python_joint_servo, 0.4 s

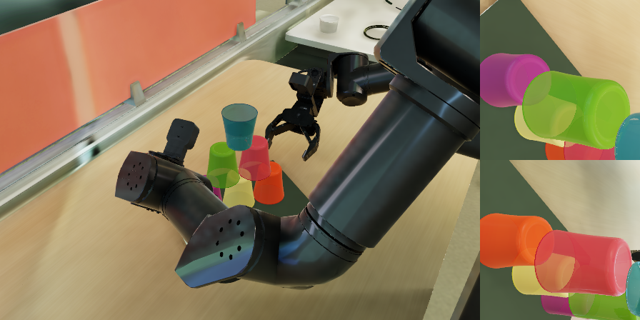R joints -10 -34 26 -67 -3 -17 71, 382 -177 92, -1 82 -57, 100 1 0, 95. L joints -23 30 -41 -79 -1 18 -58, 462 87 106, 9 -68 -72, -99 -13 0, 95. Camera -24 696 762, 42 -69 -58, -85 -52 0
right.servo_j([-0.167, -0.592, 0.461, -1.165, -0.054, -0.291, 1.245])
right.gripper.move(0.095)
left.servo_j([-0.397, 0.528, -0.712, -1.375, -0.017, 0.315, -1.014])
left.gripper.move(0.095)

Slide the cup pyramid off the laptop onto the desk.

right.servo_j([-0.233, -0.554, 0.493, -1.061, -0.037, -0.358, 1.291])
left.servo_j([-0.457, 0.485, -0.749, -1.265, -0.035, 0.245, -1.053])
